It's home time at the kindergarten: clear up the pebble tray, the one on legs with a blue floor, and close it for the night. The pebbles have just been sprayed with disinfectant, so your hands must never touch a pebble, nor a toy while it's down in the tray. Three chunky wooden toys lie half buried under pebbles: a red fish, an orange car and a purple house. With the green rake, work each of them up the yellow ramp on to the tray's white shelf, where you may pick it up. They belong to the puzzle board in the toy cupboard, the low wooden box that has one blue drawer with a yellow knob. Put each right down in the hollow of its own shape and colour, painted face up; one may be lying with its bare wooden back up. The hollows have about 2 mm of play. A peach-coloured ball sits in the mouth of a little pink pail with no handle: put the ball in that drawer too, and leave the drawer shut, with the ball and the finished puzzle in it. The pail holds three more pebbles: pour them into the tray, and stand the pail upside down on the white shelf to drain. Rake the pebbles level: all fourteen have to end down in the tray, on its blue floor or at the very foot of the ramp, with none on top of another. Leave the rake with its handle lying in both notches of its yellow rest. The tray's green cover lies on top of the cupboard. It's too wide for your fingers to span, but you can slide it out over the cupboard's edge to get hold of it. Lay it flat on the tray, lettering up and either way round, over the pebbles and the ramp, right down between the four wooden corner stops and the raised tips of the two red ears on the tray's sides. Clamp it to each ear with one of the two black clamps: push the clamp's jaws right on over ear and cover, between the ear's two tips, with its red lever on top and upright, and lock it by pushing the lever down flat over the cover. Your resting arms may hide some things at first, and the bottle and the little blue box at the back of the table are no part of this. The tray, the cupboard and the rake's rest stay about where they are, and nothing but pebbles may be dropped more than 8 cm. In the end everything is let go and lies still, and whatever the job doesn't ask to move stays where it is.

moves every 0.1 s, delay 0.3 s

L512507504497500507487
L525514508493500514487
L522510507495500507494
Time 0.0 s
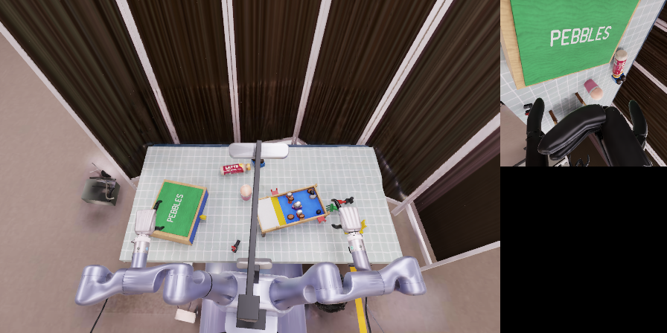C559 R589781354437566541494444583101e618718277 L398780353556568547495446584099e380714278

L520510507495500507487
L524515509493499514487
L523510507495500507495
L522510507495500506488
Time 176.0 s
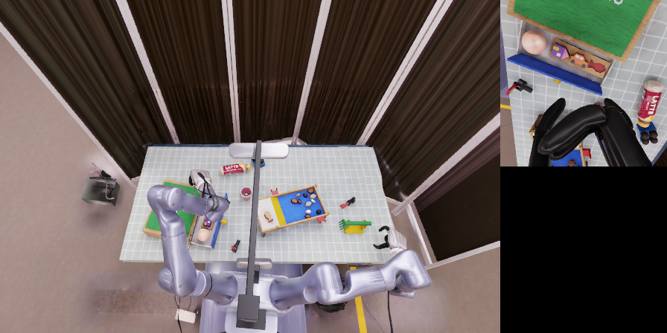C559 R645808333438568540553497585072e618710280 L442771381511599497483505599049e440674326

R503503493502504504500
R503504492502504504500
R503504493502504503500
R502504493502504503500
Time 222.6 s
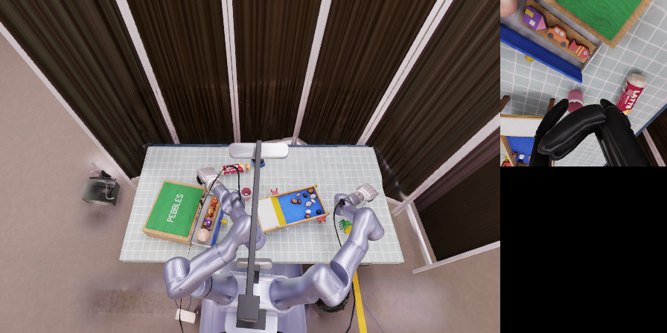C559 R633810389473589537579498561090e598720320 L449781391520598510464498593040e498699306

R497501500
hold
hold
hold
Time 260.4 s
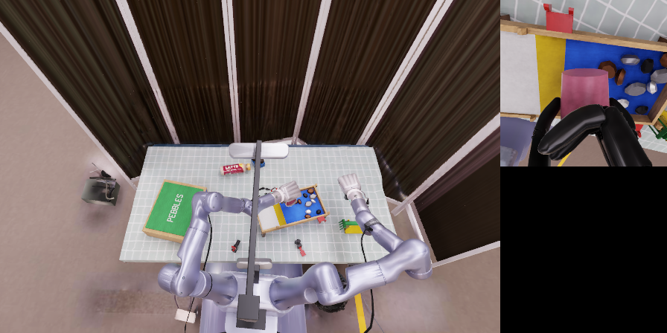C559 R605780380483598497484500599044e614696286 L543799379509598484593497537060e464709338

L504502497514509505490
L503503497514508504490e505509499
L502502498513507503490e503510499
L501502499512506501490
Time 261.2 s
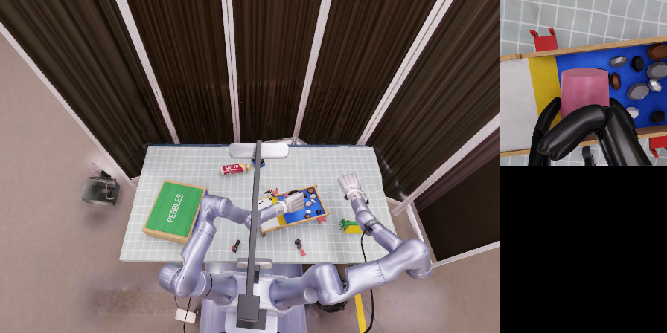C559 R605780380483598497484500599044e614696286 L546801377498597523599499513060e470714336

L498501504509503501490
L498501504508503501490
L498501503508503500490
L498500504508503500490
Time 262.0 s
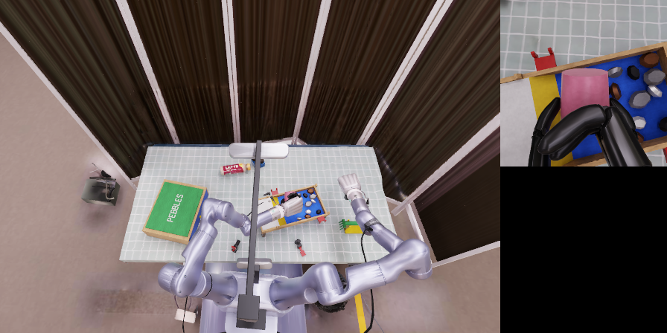C559 R605780380483598497484500599044e614696286 L545801380499588548600500502060e471721335

L497500505509502500490
L497501505509502500490
L497500505509502500490
L496500505510502500490
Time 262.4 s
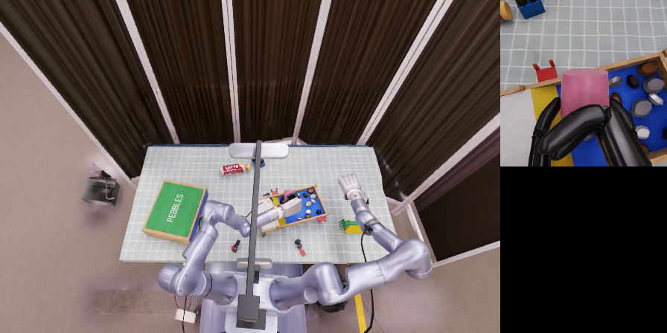C559 R605780380483598497484500599044e614696286 L544801382501582557600499500060e472725334

L496500505510502500490
L496501505509502500490
L497501506509502500490
L497500506509502500490
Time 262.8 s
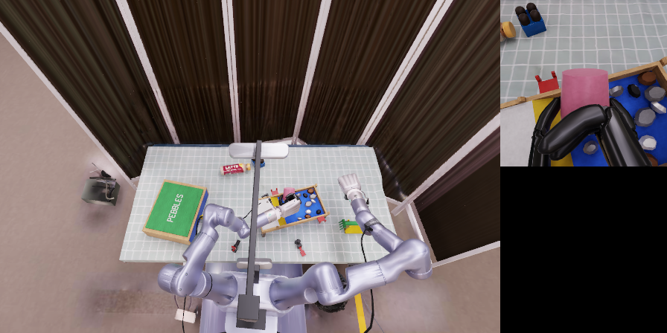C559 R605780380483598497484500599044e614696286 L543801384503574568600499497060e471730333

L498501502505501500490
hold
hold
hold
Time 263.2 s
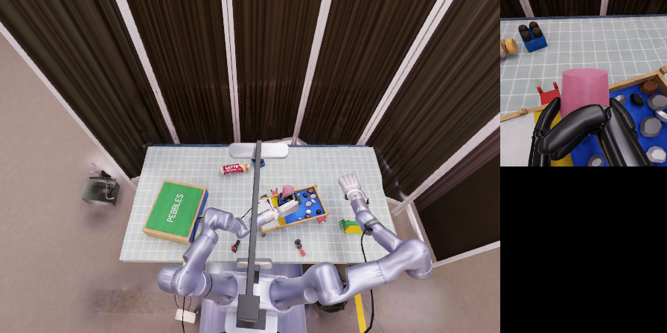C559 R605780380483598497484500599044e614696286 L542801386505565576600500494060e470736332

hold
R486498495504497504509 L490495493501505500490
R472496491507495508509 L481491485502510500490
R469498489507495508506 L479490487502510500490
R470497490507495508509 L479489487502510499490
R468496489508495509509 L478489484502511499490
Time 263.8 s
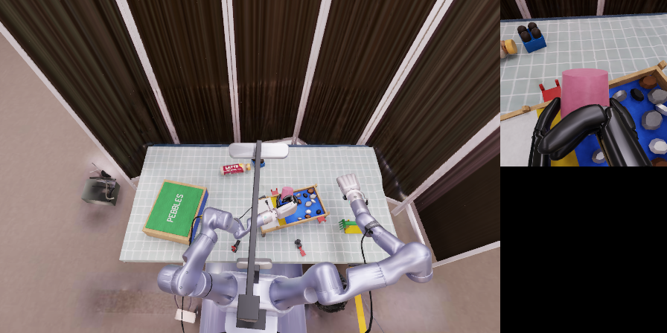C559 R601779380480598500481496598048e615699283 L540800383509564576599500489060e469735333

R469496489508495509506 L479490485501510500490
R468497490507494509510 L478490484501511500490
R466497491506493509510 L476488483502513500490
R472497493504494508506 L479491486502510500490
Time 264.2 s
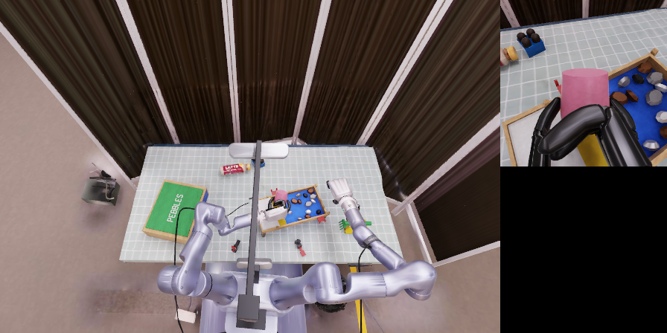C559 R588777376468594509475483595055e618710273 L531796377521562575596499474060e462732336

R473497495503493507510 L479490485502510500490
R470497495503491506509 L475489481501513500490
R476499496502493505506 L479491486501510500490
R476499498500491504500 L491495495501504500490
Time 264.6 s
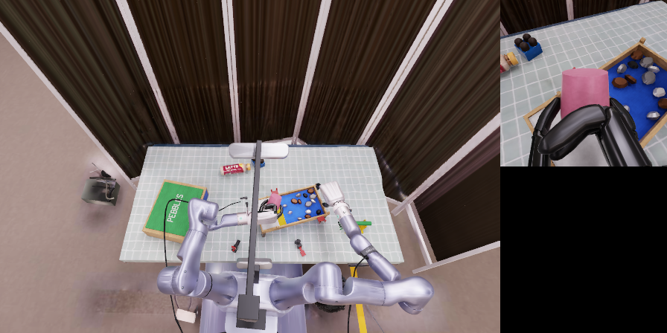C559 R576776373457589512469472591064e617722265 L523792370533560572591500458060e457729339

R471498499499488505500 L498498500
R466498500498485504500 L499499502
R467498501497485504500
R468498502496484503500
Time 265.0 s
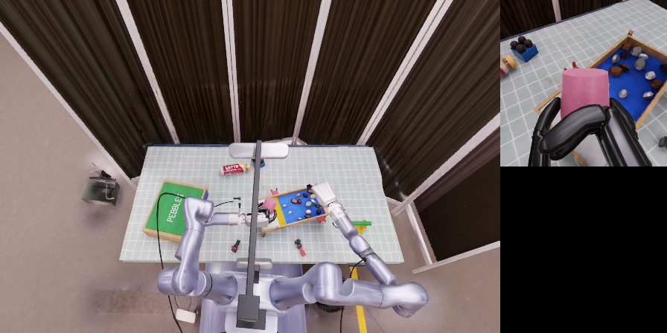C559 R565776371450586507459469586068e616729264 L517790365541560569586500449060e453727340

R469499503496483502500
R470499504495483501500
R470499505494482501500
R471499505493482501500
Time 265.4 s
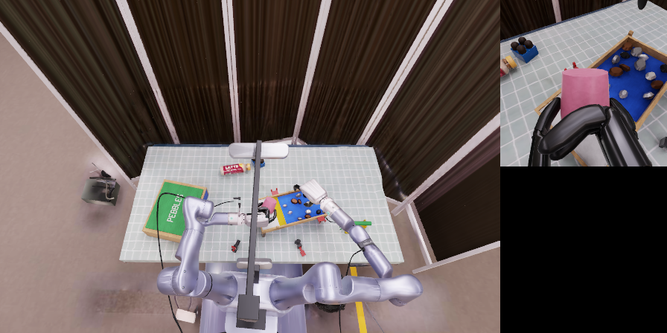C559 R553775372446584492443470576068e615733272 L517790365541560569586501449060e453727340

R471498505493482501500
R470499505493482500500
R470499505494482500500
R470500504494482501500
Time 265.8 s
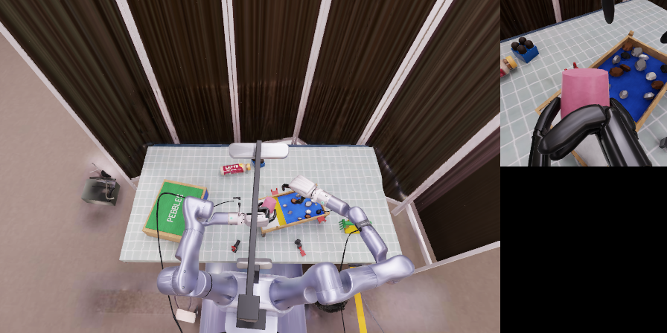C559 R541776374449581471426476563068e613733288 L516790366541560569586501449060e453727340

R470501503493482501500
R472504499494485500500
R475506496495488500500
R486505496497493501500
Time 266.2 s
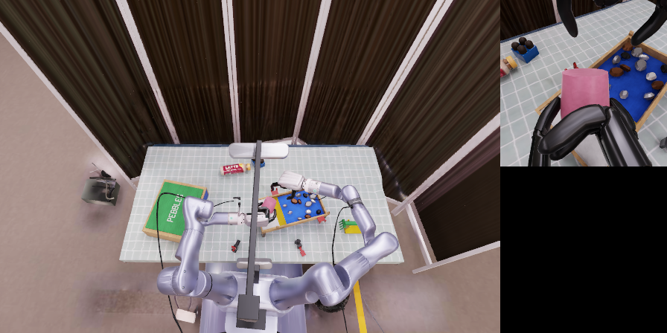C559 R531776377459578452413481545068e606732306 L516790366541560569586501449060e453727340

R492507494499497501500
R494509492
R495510492
R496509494
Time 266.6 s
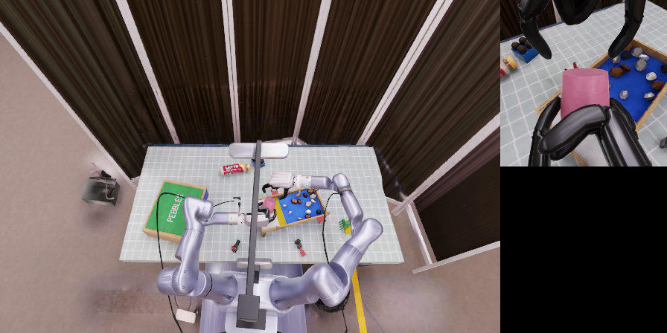C559 R523778376466574443407483533068e597732317 L516790366541560569586501449060e453727340

R498505497
R498505497
R498505497
R498507495
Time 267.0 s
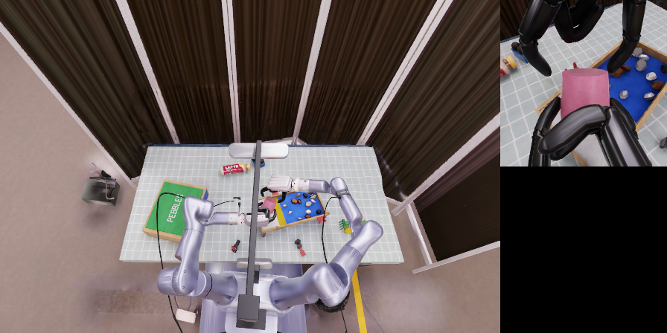C559 R521781373466574442407482533068e598735315 L516790366541560569586501449060e453727340

R498506496
R498506496
R498503498
R499502499
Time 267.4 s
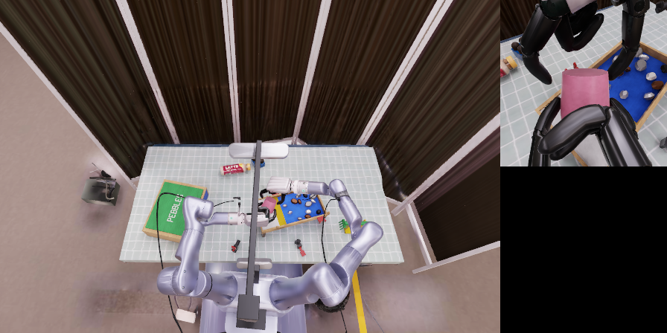C559 R520783372466574442407482533068e598736314 L516790366541560569586501449060e453727340

hold
hold
R500501500500500500460
R500501500500500500460
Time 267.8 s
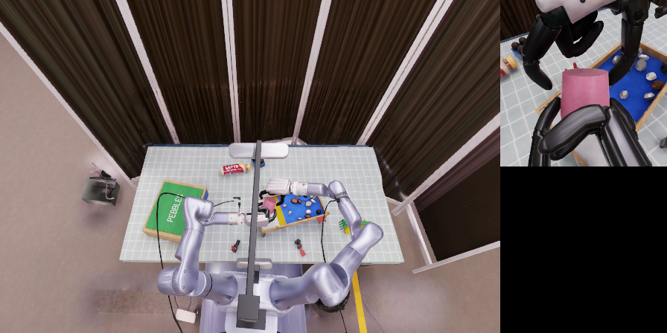C559 R520784371466574442407482533068e598736314 L516790366541560569586501449060e453727340

R500500500500500500476
R500500500500500500477
R500500500500500500477
R500500500500500500477
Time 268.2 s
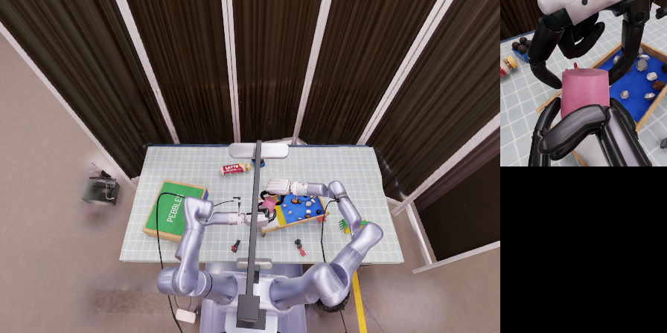C559 R520784371466574443407483533053e598737314 L516790366541560569586501449060e453727340

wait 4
L501500499500500500522
L501500499500500500522
L500500500500500500517
L500500501500499500505
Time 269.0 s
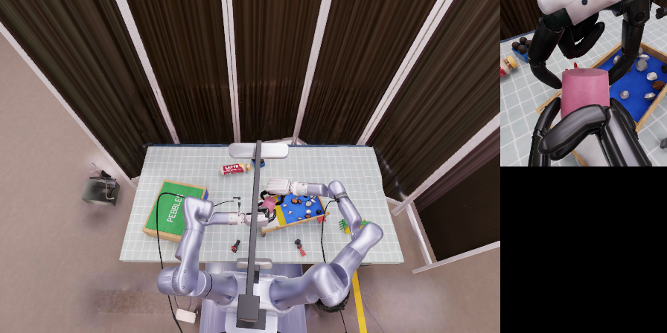C559 R520784371466574442407483533053e598737314 L516790366541560569586501449060e453727340

hold
hold
hold
hold
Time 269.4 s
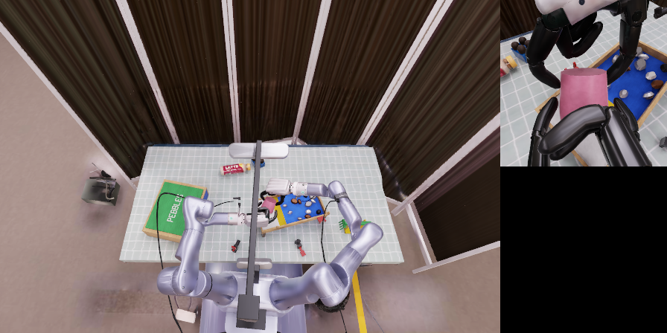C559 R520784371466574442407483533053e598737314 L516790365541560569586501449070e453727340

hold
hold
hold
L493491490
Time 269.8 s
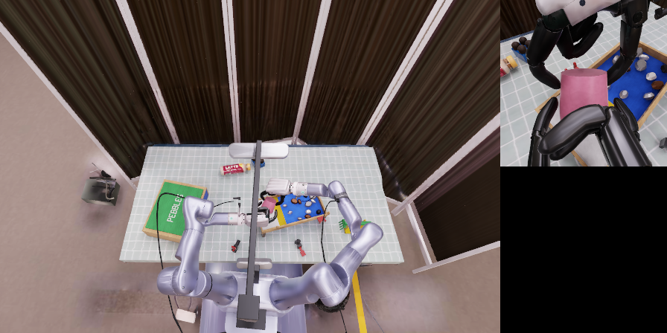C559 R520784371466574442407483533053e598737314 L516790366540560569586501449070e453727340

L487482480
L488482481499500499500
L483487488495496499500
L477490491492493498500
R510488498505499497490 L475494497492491498500
R519477496509499493490 L477498501492490498500
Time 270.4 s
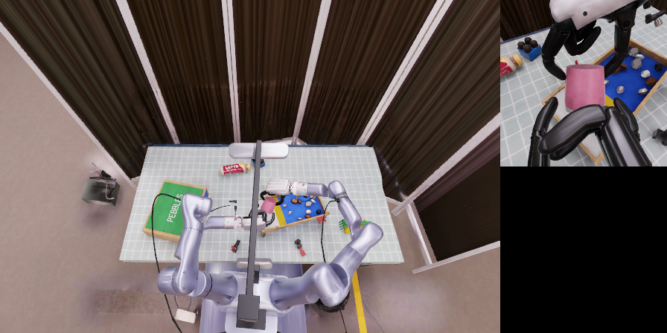C559 R520784371466574442407483533053e599736314 L512784359540560569587499451070e452722341

R523473497510500492490 L480500503493491498500
R524475497512500491490 L476500506490489498500
R525475495514500489490 L470501508488486498500
R514488496516500489490 L468501509488485497500
